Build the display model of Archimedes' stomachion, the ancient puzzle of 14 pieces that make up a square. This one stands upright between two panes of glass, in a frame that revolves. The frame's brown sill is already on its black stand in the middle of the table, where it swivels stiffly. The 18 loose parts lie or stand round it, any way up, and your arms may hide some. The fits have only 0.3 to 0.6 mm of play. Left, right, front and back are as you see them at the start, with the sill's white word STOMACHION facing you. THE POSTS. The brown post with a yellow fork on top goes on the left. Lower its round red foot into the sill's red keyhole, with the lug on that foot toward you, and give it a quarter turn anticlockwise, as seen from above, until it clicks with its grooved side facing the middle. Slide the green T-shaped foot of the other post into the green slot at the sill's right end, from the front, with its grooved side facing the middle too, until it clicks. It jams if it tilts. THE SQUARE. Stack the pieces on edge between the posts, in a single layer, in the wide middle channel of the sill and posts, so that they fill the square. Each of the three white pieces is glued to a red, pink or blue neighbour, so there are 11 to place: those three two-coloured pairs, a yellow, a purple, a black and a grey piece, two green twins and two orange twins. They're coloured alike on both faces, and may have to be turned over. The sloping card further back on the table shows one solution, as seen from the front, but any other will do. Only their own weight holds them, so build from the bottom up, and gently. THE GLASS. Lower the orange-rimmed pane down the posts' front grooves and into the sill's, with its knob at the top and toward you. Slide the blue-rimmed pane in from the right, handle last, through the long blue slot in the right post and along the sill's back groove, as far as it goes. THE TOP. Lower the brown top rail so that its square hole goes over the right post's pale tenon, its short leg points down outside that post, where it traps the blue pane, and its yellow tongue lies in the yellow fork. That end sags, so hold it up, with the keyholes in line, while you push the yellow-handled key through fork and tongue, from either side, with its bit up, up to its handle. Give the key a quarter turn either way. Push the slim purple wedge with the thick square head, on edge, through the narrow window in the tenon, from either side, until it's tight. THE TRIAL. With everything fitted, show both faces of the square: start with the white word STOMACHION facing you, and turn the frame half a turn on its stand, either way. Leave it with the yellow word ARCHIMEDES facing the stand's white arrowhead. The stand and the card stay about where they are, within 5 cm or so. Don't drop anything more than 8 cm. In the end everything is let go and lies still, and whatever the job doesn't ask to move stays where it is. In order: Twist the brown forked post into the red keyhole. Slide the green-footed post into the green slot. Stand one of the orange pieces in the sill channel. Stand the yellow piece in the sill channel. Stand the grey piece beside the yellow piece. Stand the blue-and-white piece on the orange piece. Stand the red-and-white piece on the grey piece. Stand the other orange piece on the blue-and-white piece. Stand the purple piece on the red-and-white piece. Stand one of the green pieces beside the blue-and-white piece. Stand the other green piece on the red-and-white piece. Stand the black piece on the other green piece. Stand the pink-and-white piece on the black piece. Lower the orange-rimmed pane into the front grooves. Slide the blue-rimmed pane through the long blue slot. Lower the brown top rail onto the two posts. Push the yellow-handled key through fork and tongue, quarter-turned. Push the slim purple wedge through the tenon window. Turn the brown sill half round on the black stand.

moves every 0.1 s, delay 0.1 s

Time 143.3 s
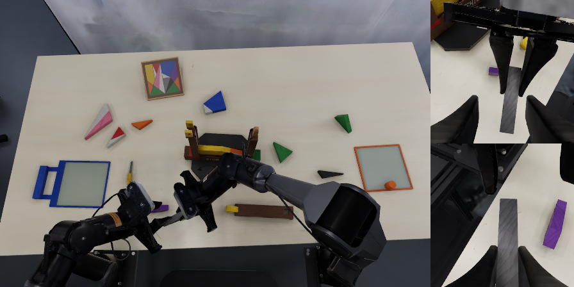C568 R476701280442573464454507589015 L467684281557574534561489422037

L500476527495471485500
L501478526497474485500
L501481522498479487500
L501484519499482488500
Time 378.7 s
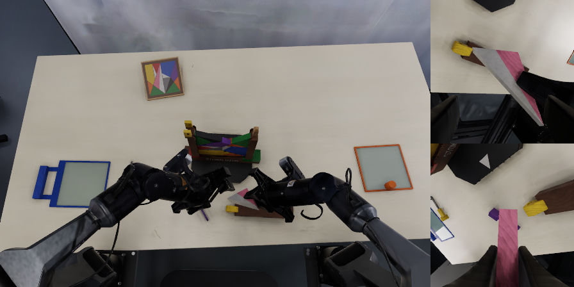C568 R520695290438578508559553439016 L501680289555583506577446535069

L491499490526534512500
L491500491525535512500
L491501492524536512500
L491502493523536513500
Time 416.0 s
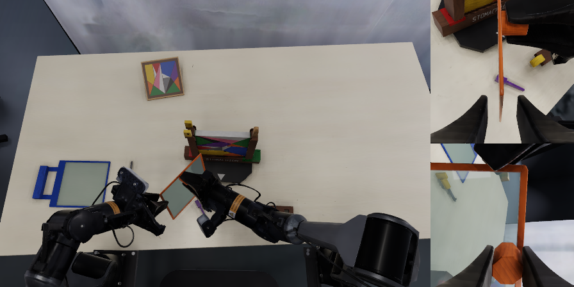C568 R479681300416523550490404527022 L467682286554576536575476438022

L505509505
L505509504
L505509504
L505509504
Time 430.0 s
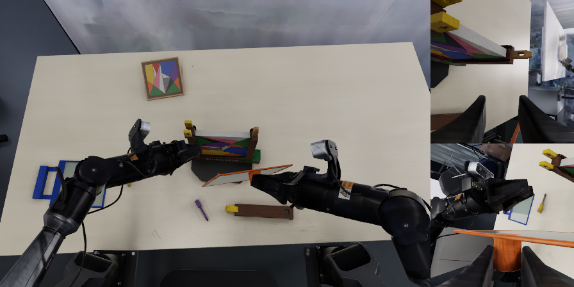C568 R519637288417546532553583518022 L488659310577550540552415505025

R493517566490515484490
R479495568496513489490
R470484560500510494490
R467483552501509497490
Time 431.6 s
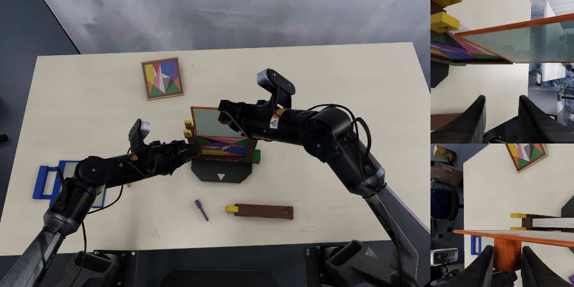C568 R504640321438566542571570495022 L488659310577550540552415505025

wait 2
R499501500
R498502500
R497503501
R497503501501500500490
R497504501
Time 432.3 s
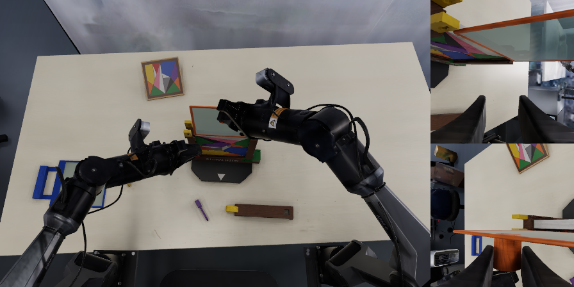C568 R504640322437565542571571495022 L488659310577550540552415505025

R498505501
R499506500
R500506499
R500505499
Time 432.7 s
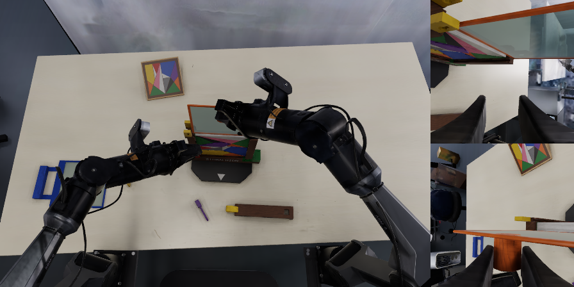C568 R503640322437564543570571496022 L488659310577550540552415505025

R501505499
R501505499
R501504499
R500502499
R500501500
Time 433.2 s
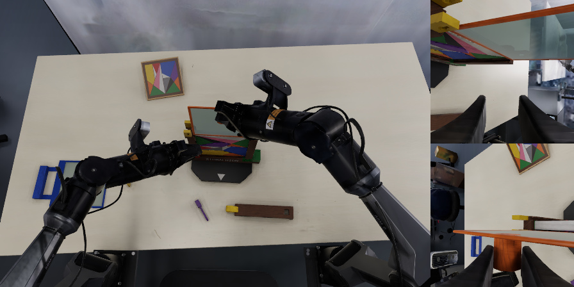C568 R503642322437565543571571496022 L488659310577550540552415505025

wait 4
R500501499
R500502499
R499503499
R499502498
R499502499
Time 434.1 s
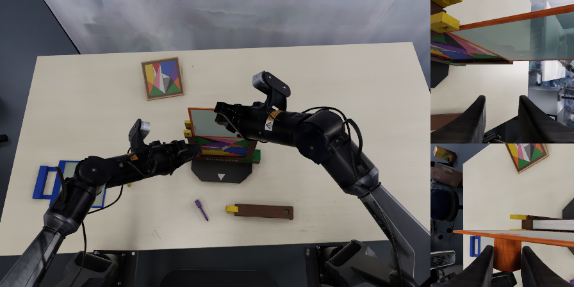C568 R503643322438566542571570495022 L488659310577550540552415505025

R500502499
R501502499
R501502499
hold
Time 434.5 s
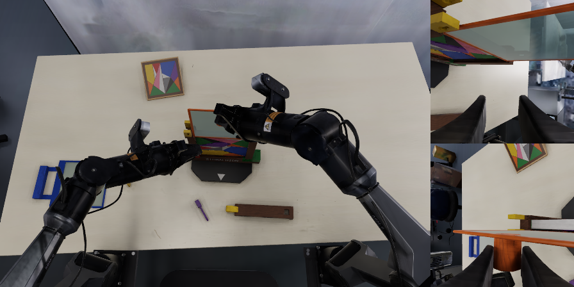C568 R503645322438566542571570495022 L488659310577550540552415505025

hold
R500497499
R500497499
R500497499
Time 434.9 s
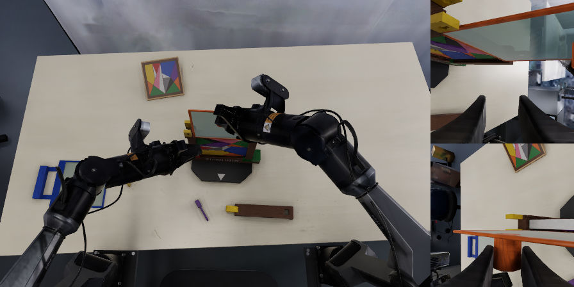C568 R503645322438566542571570495022 L488659310577550540552415505025

R500497499
R500497499
R500497499
R500498499
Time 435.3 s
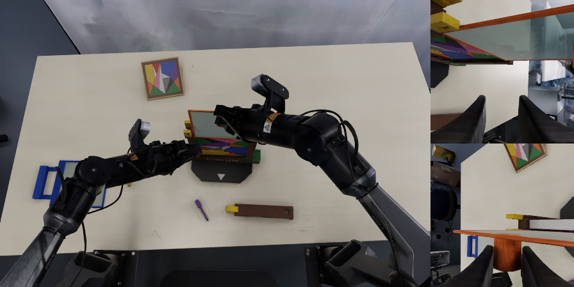C568 R503645322438566542571570496022 L488659310577550540552415505025

hold
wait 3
R500503500
R500506500
R500509500
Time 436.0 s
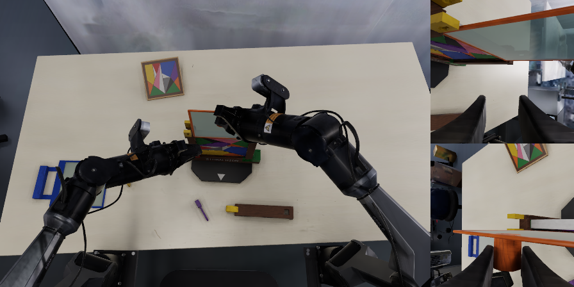C568 R503645322438565543571570496022 L488659310577550540552415505025

R500510500
R500507500
R500506500
R500507500
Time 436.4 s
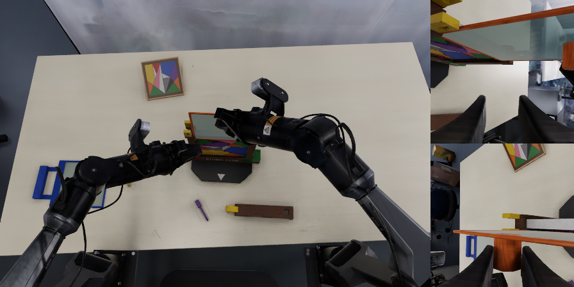C568 R503648322438566543571570496022 L488659310577550540552415505025

R500508500
R500509500
R500509501
R500509501
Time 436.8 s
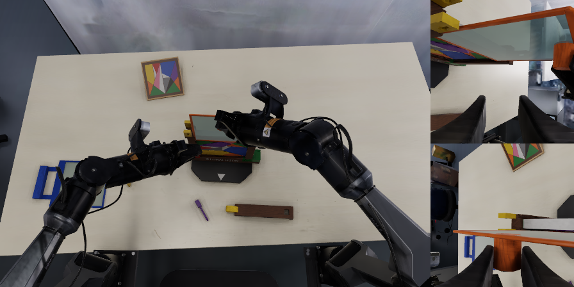C568 R503650322438566543571570496022 L488659310577550540552415505025

R500509500
R500509500
R500509500
R500509500
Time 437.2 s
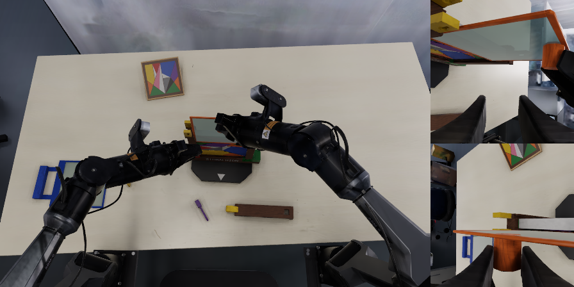C568 R503653322438566543571570495022 L488659310577550540552415505025

R500509500
R500509501
R500509501
R500509500
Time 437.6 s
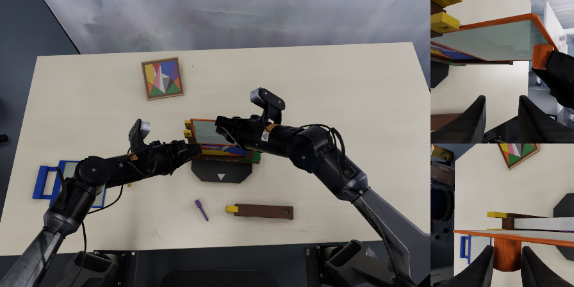C568 R503656322438566543571570496022 L488659310577550540552415505025

R500507500
R500507500
R500508501
R500509501
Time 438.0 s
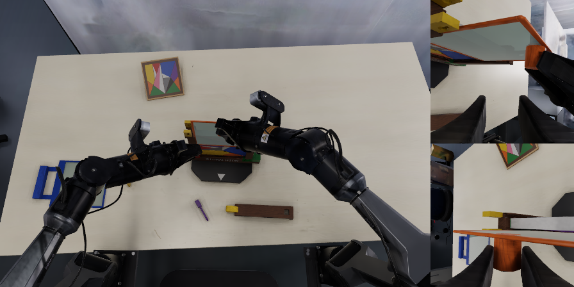C568 R503658322438565543571570496022 L488659310577550540552415505025

R500510500
R500511500
R500511501
R500511501
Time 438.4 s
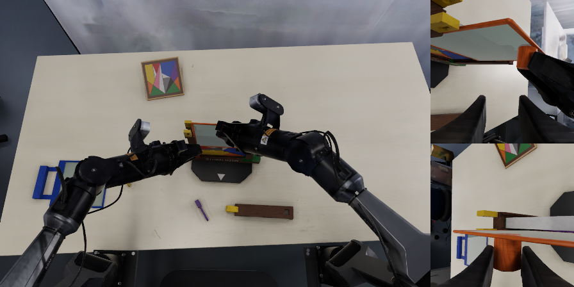C568 R503661322437565543571571496022 L488659310577550540552415505025

R500508501
R500509501
R500510501
R500512501
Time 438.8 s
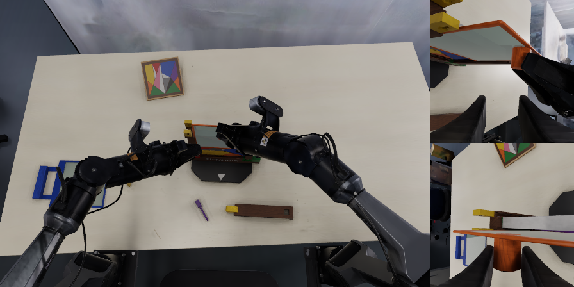C568 R503663321437565543570571496022 L488659310577550540552415505025

R500513501
R499513501
R500514501
R500516501
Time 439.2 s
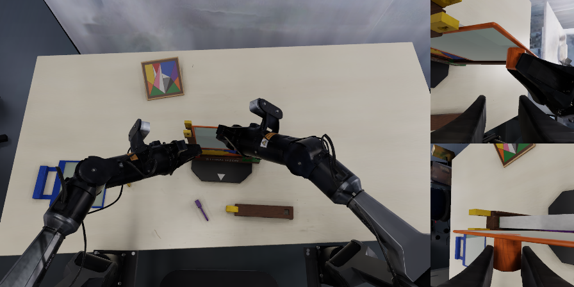C568 R503664321437564543570571496022 L488659310577550540552415505025

R500500500500500500490
R500500500
hold
hold
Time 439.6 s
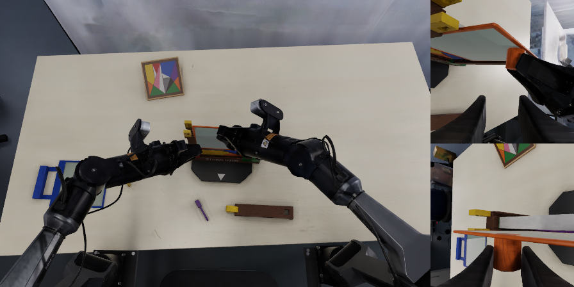C568 R503665321436563544569572496022 L488659310577550540552415505025

R500504501
R500508501499500498490
R499510501498499497490
R499513501498499497490
R499513501498499497490
R499516501498499497490
R499519501498499497490
R500521501498499497490
R500524501498499497490
R499524501498499497490
R499519501
R499517500
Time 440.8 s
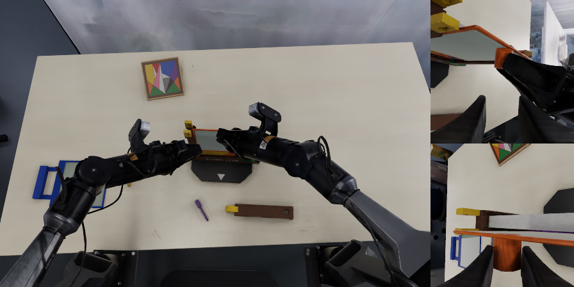C568 R503669322437565543570571496022 L488659310577550540552415505025

R500514500
R500514500
R500515500
R500517500
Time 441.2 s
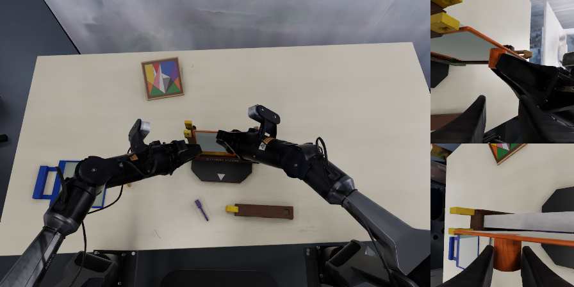C568 R503672322437565543570571496022 L488659310577550540552415505025

R500518500
R500518500
R500517500
R500517500
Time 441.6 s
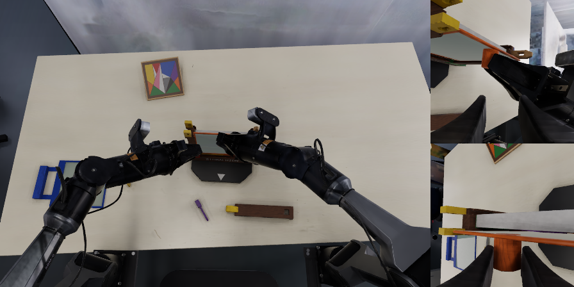C568 R503675322437565543570571496022 L488659310577550540552415505025

R500514500
R500514500
R501515500
R501517500
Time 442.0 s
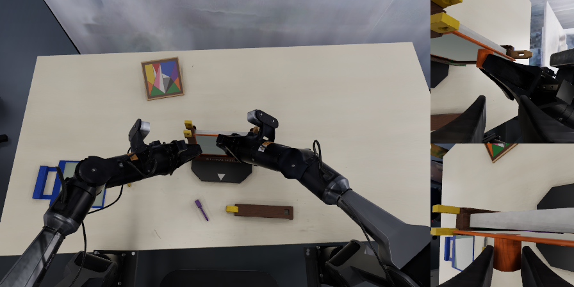C568 R503677322437564543570571496022 L488659310577550540552415505025

R500517500
R500514500
R500510500
R500508500
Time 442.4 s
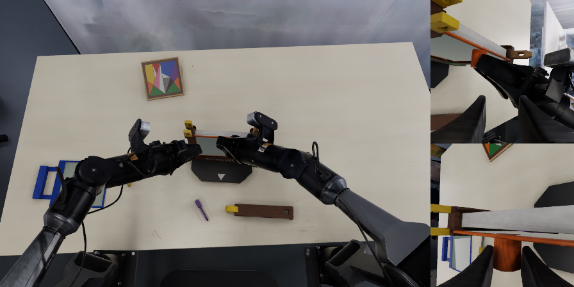C568 R503679322437565543570571496022 L488659310577550540552415505025

R500508500
R500508500
R501506500
R501506500
R500506500
R501502499
R501498499498499499490
R501499499
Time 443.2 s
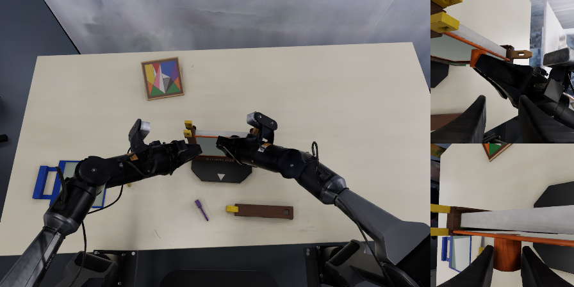C568 R503680322437565543570571496022 L488659310577550540552415505025

R501499498
R501501498
R501503498
R501504498
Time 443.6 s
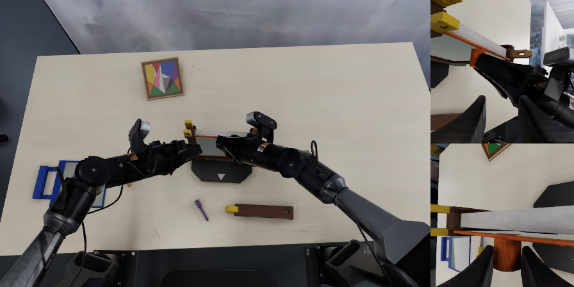C568 R503680322437565543571571496022 L488659310577550540552415505025

R501506498
R501506498
R501506498
R501505498
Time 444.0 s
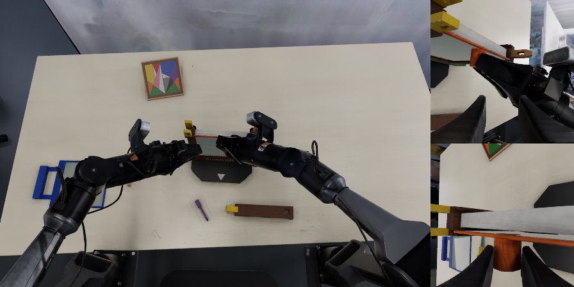C568 R503680322437565542570571496022 L488659310577550540552415505025

R501505498
R501505498
R501506498
R501505498
R501505498
R500503499
R500501500500500500490
R500501500500500500514
R500501500500500500510
R500501500499500500508
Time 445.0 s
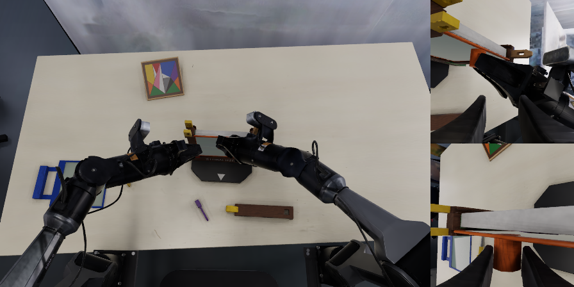C568 R503680322437565542571571497027 L488659310577550540552415505025

hold
R500497500
R500496500
R500497500
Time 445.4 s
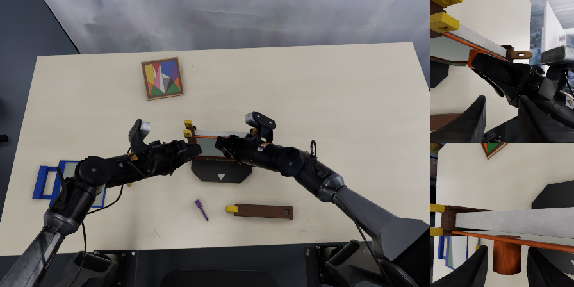C568 R503681322437566542571570497031 L488659310577550540552415505025

R500497500
R500497499
R500497499
R499497499
